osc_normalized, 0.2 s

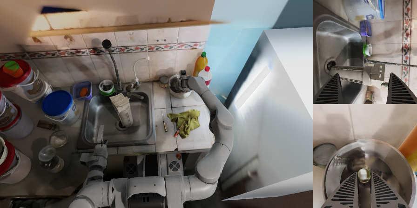R 765 -249 67, 56 0 -83, 0 -100 0, 31. L 367 267 166, 94 1 -35, 35 -3 94, 118. Camera -94 -47 1230, 52 -1 -85, -6 -100 -2

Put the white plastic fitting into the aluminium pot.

[0.028, -0.001, -0.105, 0.000, 0.000, 0.000, 0.59, 0.000, 0.000, 0.000, 0.000, 0.000, 0.000, -0.97]
